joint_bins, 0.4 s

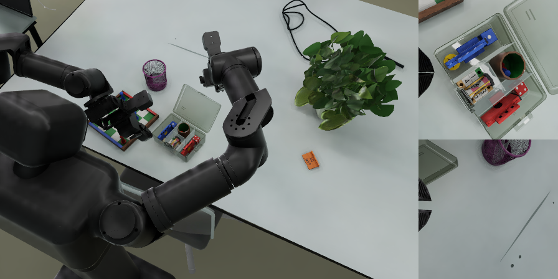R joints 70 -143 -68 -83 -103 47 4, 599 -118 191, 38 39 -84, 69 -73 -3, 9. L joints -82 41 -96 -120 119 42 51, 371 6 82, 31 -32 -89, -71 -70 1, 0. Camera -166 -492 1236, 46 23 -86, 44 -90 0

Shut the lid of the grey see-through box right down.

134 117 137 150 163 109 171 21 131 126 127 126 113 127 120 0
